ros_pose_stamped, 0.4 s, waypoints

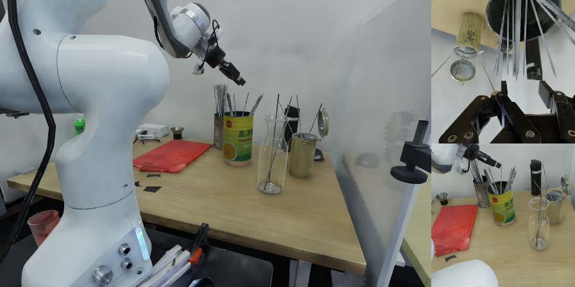R 657 0 342, 41 -60 -68, 80 60 -4, 49. Camera -218 -335 386, 85 43 -31, 45 -89 0
pose: {position: {x: 0.6574, y: -0.0002, z: 0.3417}, orientation: {x: 0.403, y: 0.825, z: -0.195, w: 0.346}}
gripper: {position: 0.0492}

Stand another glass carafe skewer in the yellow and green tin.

pose: {position: {x: 0.6000, y: -0.0326, z: 0.3765}, orientation: {x: 0.487, y: 0.775, z: -0.257, w: 0.310}}
gripper: {position: 0.0602}
